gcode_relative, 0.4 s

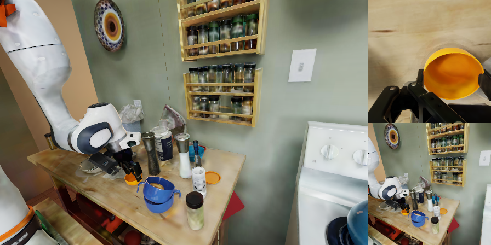R 365 -20 25, 18 -2 -98, 9 100 0, 72. Camera 17 -540 460, 78 53 -34, 53 -84 -8

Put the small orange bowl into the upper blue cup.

G91 G1 X-11.7 Y-30.9 Z62.0 A1.1 B4.9 C-2.9 S32.5
